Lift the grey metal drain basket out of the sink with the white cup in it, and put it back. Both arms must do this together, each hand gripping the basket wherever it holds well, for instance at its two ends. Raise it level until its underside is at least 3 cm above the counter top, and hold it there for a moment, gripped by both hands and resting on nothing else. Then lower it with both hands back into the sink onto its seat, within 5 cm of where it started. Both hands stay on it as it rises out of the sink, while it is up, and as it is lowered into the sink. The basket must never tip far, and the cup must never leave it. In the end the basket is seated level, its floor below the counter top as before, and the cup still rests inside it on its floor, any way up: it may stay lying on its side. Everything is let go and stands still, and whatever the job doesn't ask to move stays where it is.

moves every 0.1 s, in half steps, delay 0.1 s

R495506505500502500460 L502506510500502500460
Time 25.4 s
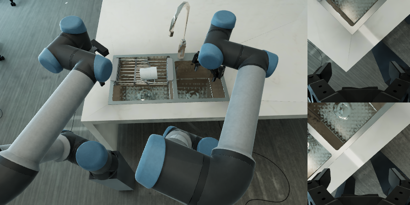C561 R557679382501600499575499433085 L431681379499600497574499433085

R490512510500506500460 L502512520500506500460
R485518515502508500460 L504518530500508500460
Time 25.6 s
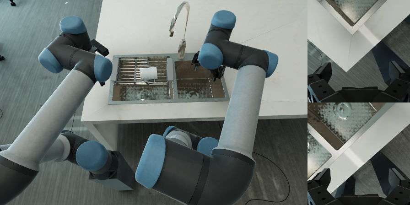C561 R557679382501600499574499433085 L432681379499600497574499432085

R481524518502510502490 L504522538500510500490
R480528520500512502460 L504524540500510500460
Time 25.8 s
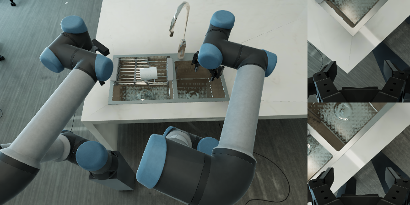C561 R556680384501600500573499432061 L432682381499600497572499431056

R478530521500512502466 L504526542500512500469
R475532519500512502480 L505526544500512500479
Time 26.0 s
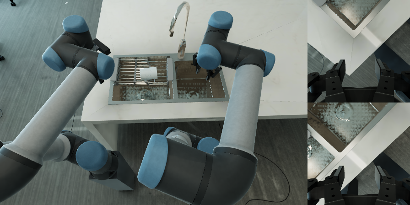C561 R555682385501600501571500430045 L432683384499600497571499429045

R479530517500510502481 L504522538500510500479
R479530517500510502487 L504522538500510500493
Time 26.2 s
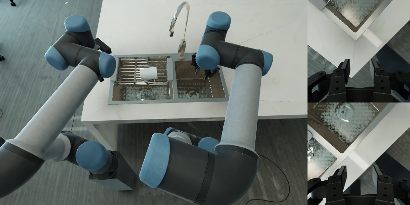C561 R553683386501600501569500428030 L433685386499600497569499428025

R479530517500510502500 L502524538500510500500
R477532517500512502500 L502524540500510500500
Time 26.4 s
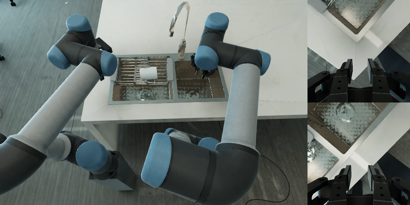C561 R552684387500600502568501427026 L433686388499600497567499426024

R477532519500512502500 L502526542500510500500
R475534519500512502500 L502526542500510500500
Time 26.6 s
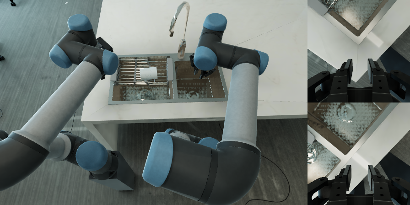C561 R551686389500600502566501425026 L433687391499600498566499425024

R475534519500512500500 L502526542500512500500
R475534519500512500500 L502526542500512500500
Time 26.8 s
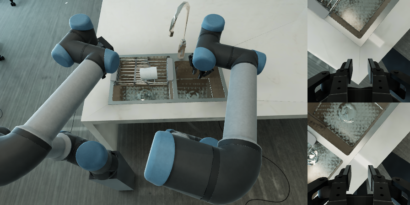C561 R550687390500600502564502423026 L434689393499600498564499423024

R478530515498510500500 L504524538500510500500
R478530515498510502500 L504524538500510500500
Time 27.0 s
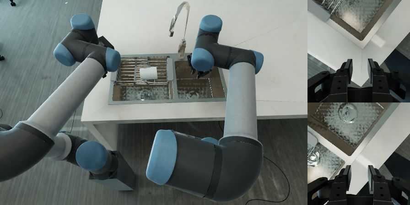C561 R548689391500600503562502422026 L434690396499600498562499422024

R480530514498510502500 L504524538500510500500
R479532517500512502500 L502526540500510500500
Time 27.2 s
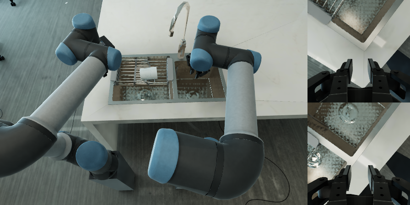C561 R547690392500600503561502421026 L434691398499600498561499420024

R479534517500512502500 L502526542500510500500
R477534519500512502500 L502526542500510500500
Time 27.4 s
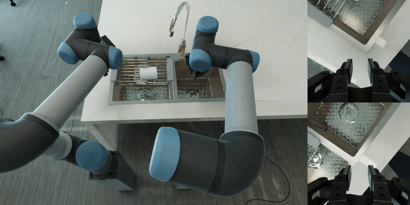C561 R546692394500600503559503419026 L434693401499600498559499419024

R477534519500512502500 L502528542500512500500
R477534519500512500500 L502528542500512500500
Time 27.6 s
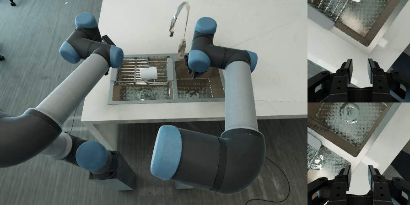C561 R545693395500600504557503418026 L435694403500600498557499418024

R478530515500510500500 L503524536500510500500
R478530515500510500500 L504524538500510500500
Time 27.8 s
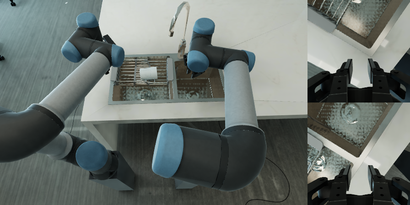C561 R544695396500600504555504416026 L435696406500600498555499416024

R478532515500510502500 L504524538500510500500
R478532515500512502500 L504526540500510500500
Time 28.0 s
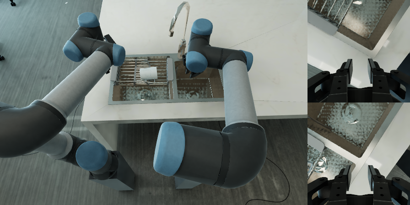C561 R543696398500600504553504415026 L435697408500600498553499415024

R479534517500512502500 L502528540500510500500
R477534517498512502500 L502528542500510502500
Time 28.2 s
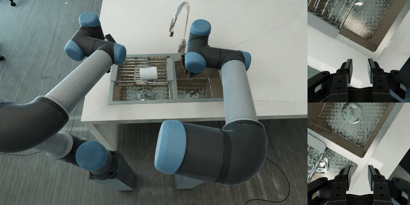C561 R542698399499600505551505414026 L436698410500600499551499414024

R477534517498512502500 L502528542498512502500
R477534517498512500500 L502528542498512500500
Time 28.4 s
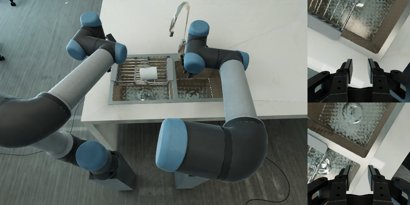C561 R540699400499600505548505413026 L436700413499600499549499413024

R480532514500510500500 L501524536498510500500
R480532514500510500500 L501526536500510500500
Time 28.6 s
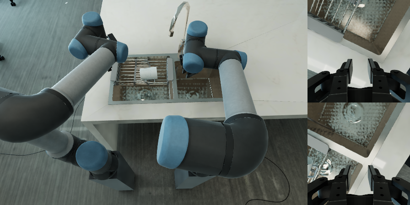C561 R539701401499600505546505412026 L436701415499600498547499412024

R480532514500510500500 L504526538500510500500
R478532515500512502500 L504528538500510500500
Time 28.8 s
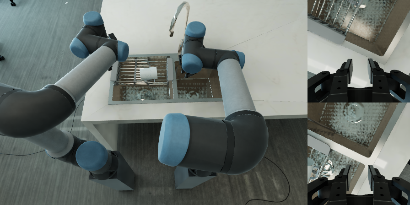C561 R538702403499600506545505411026 L436703417499600498545499411024

R478534515500512502500 L504528540500510500500
R477534515500512502500 L504528542500512500500
